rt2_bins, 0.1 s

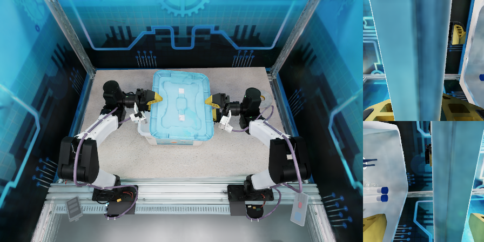R 300 -101 257, 5 100 -2, 4 1 100, 75. L 305 92 302, 0 -100 0, -1 0 -100, 19. Camera -165 2 959, 50 0 -87, 0 -100 0

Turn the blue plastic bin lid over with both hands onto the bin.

0 129 130 128 128 128 130 51 128 128 128 128 128 128 221
